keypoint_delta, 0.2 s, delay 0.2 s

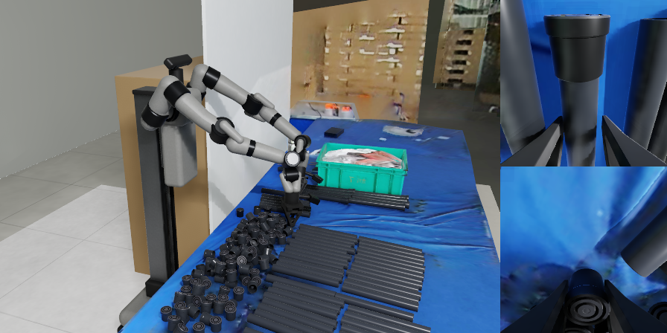R 162 807 1572, 0 100 1, 21 1 -98, 30. L 207 809 1833, -12 96 -26, -39 -28 -88, 32. Camera 826, 0 34 94, 100 0 0

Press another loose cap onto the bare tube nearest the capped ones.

R491465504514500485517498511 L497462503500506514504500503
